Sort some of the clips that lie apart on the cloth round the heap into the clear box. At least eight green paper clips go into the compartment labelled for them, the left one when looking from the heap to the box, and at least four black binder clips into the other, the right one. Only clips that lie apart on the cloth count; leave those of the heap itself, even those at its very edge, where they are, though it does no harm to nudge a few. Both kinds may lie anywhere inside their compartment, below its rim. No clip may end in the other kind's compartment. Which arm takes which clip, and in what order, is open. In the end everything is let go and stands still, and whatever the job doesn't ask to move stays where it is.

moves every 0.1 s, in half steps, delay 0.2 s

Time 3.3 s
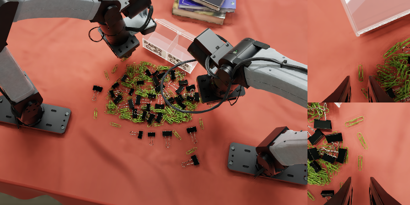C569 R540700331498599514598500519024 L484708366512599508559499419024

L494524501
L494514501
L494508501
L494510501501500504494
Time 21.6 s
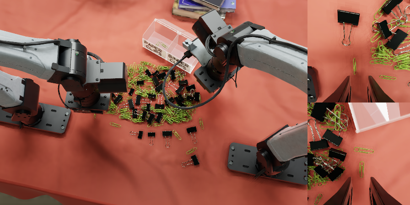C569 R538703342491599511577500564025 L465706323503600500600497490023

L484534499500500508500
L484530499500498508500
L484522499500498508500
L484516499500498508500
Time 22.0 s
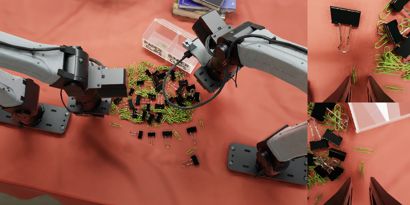C569 R538703342491599511577500564025 L464711323502600500599498490023

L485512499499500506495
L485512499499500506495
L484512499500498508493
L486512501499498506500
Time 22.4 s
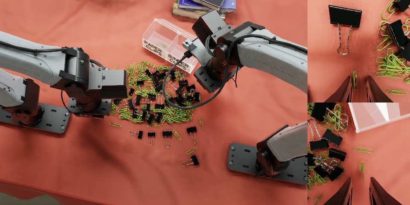C569 R538703342491599511577500564025 L464711323501600500599499490019

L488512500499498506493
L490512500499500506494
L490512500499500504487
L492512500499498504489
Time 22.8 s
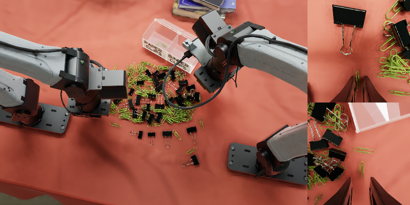C569 R538703342491599511577500564025 L463712323500600500599500490007

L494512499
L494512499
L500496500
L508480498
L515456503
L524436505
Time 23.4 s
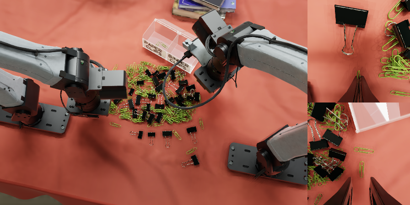C569 R538703342491599511577500564025 L463711323499600500599501490003

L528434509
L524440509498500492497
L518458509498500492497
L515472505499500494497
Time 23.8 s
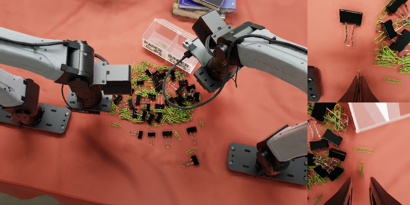C569 R538703342491599511577500564025 L464703324496600500599504490003

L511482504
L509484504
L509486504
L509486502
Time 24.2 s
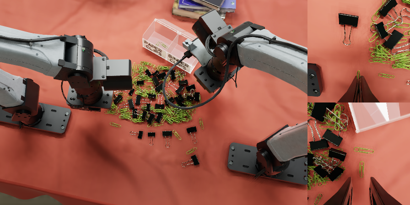C569 R538703342491599511577500564025 L465702324497600500599503489003

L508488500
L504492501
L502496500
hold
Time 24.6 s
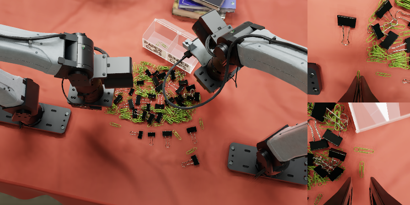C569 R538703342491599511577500564025 L466700325498600500599502490003

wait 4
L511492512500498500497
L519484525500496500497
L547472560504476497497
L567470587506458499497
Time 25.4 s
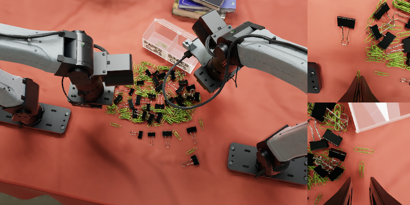C569 R538703342491599511577500564025 L468698326500600500600500492003

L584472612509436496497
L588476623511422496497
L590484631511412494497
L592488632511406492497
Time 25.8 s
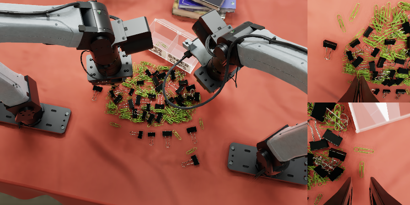C569 R538703342491599511577500564025 L482692343504600502598496521003

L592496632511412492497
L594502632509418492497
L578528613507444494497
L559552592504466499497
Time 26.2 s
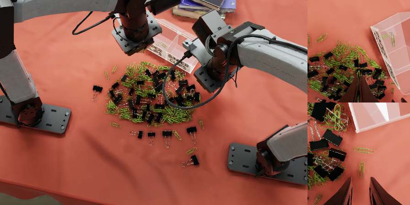C569 R538703342491599511577500564025 L501688367508599509577488563003

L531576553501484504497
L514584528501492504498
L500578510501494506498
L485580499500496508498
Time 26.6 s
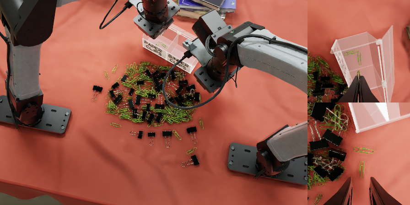C569 R538703342491599511577500564025 L508695376511599512570484569003

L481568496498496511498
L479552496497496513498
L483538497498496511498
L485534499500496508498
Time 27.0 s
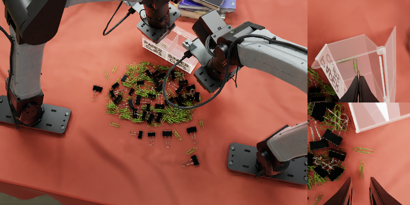C569 R538703342491599511577500564025 L508701376511599512570484570003

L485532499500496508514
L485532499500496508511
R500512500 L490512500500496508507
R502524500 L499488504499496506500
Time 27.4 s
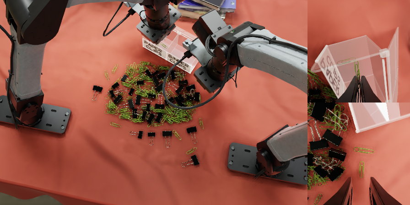C569 R538703342491599511577500564025 L508703376509599511570485570014

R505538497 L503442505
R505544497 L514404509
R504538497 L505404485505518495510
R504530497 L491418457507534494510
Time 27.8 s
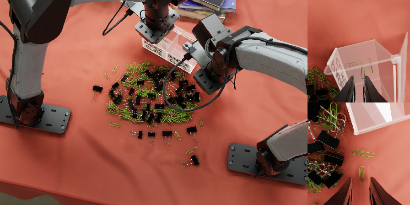C569 R538709342491599511577500564025 L506699375503600509570492571014

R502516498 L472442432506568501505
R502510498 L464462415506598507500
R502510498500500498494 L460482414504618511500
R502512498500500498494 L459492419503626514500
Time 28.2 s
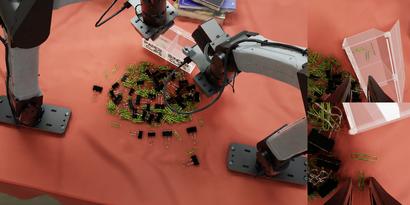C569 R538711342491599511577500564025 L503691367505599510584491553023

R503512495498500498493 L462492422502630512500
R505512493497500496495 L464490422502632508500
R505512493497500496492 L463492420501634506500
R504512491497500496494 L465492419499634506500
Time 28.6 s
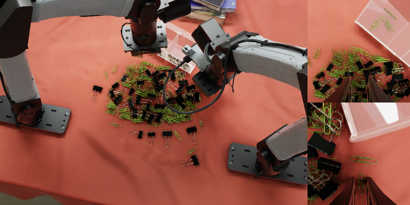C569 R538711343490599512577500564016 L495693355501600507600500495023

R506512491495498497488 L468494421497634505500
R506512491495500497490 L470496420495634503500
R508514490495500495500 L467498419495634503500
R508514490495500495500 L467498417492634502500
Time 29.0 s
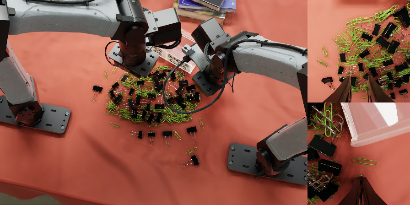C569 R537711343489599512577500564005 L489694342498600506576505435023

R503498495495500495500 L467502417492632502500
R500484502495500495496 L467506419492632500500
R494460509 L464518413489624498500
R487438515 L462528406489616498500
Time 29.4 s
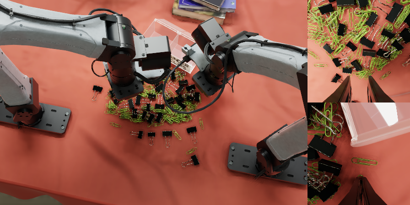C569 R538711343490599511577501564005 L482696330496600504521505402023

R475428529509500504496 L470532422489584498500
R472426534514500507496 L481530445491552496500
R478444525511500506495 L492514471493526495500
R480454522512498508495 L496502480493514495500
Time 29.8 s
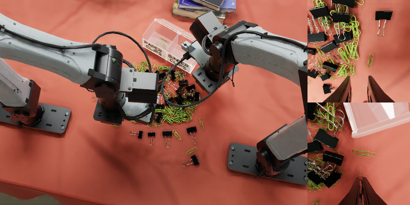C569 R538706343494600506578501563006 L477703319496600503474502403023

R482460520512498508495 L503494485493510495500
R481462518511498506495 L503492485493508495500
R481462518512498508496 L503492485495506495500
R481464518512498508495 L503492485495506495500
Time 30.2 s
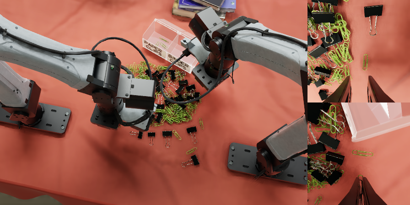C569 R538705343494600506578501563006 L476704318496600503471502404023

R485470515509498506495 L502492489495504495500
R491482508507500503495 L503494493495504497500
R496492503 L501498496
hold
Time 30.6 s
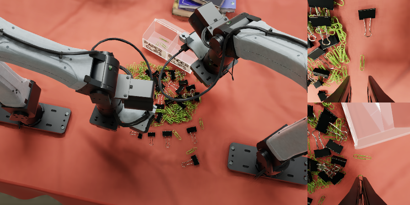C569 R535700345491599511577500564006 L477703317498600501469500405023

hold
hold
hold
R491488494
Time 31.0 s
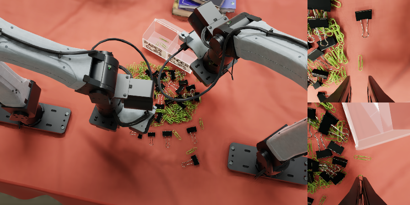C569 R535700345492599511577499563006 L477703316498600500468499405023

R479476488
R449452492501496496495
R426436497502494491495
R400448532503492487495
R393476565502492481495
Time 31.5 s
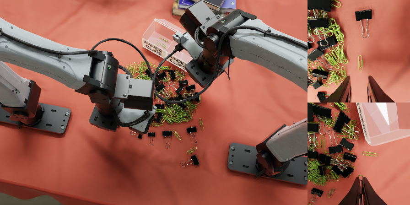C569 R528691342493599511574498567006 L477703316498600500468499405023

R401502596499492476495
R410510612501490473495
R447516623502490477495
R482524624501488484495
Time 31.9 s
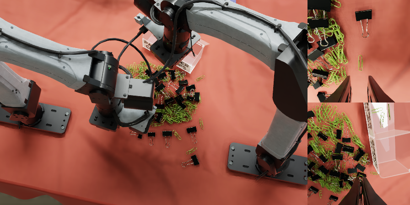C569 R510686356502599511570491570006 L477703316498600500468499405023

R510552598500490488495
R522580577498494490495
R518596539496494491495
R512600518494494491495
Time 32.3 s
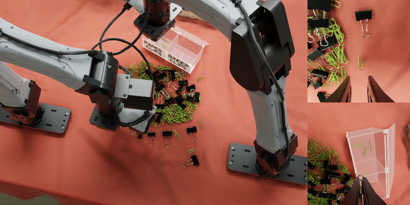C569 R506690373506599514568485572006 L477703316498600500468499405023

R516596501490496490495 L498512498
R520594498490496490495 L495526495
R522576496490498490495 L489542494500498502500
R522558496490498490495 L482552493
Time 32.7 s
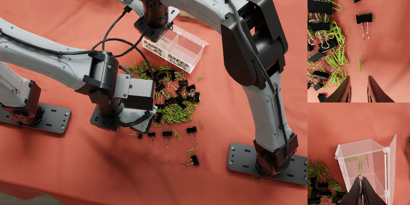C569 R505698375505599515567485573006 L478704316501600500468500405023

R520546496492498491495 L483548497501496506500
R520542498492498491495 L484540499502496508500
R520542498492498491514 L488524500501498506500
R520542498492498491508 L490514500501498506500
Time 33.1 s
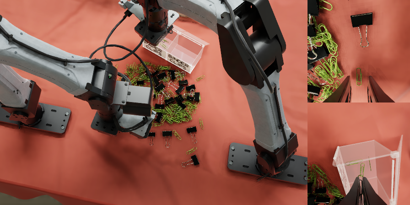C569 R505700375506599515566485573006 L477711315501600500468500405023

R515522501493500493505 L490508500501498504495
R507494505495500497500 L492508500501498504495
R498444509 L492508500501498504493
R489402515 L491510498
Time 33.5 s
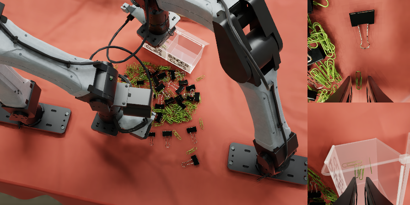C569 R508704374510599511565485574014 L477712316500600500468500405019

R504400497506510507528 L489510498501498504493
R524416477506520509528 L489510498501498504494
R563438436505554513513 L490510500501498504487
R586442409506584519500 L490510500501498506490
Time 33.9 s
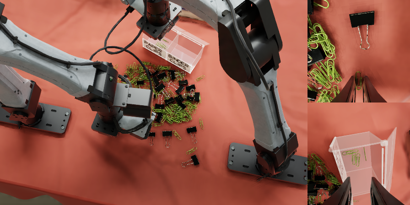C569 R509694373512599509566486573041 L477712315501600500468500405010

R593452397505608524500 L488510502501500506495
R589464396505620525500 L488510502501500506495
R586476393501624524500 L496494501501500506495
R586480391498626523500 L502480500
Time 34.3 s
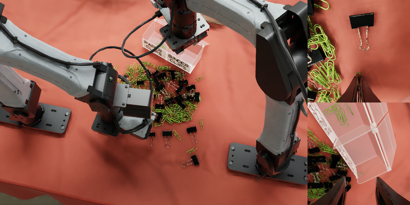C569 R527689357511599505592488538041 L477712315501600500468500405005

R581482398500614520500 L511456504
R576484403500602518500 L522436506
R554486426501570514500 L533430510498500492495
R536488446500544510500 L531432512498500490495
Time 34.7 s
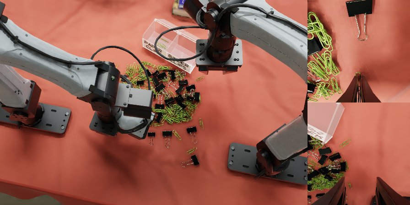C569 R545688338505600500597495478041 L475707316494600501468499405005

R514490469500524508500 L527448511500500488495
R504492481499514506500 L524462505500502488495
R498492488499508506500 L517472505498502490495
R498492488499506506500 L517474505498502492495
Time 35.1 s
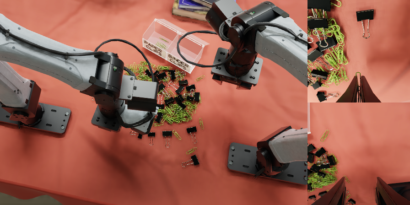C569 R548687334503600500594497467041 L477703316495600501469499405005

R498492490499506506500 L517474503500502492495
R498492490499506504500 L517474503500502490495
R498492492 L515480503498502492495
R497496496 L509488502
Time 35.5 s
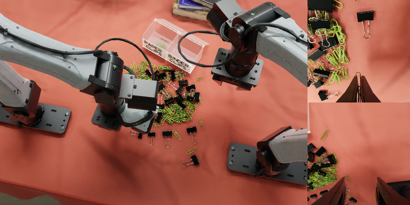C569 R548687333502600499594498465041 L478702316497600500468499405005

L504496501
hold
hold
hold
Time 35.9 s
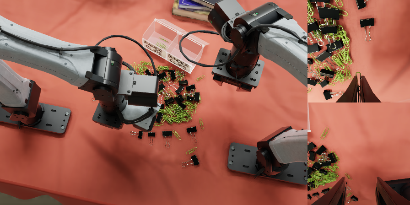C569 R548687333501600499593499464041 L479700317499600500468500405005

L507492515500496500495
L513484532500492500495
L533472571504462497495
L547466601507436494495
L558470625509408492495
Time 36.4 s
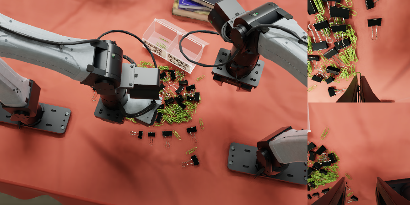C569 R548687333501600499593499464041 L481697322500600500475500403005

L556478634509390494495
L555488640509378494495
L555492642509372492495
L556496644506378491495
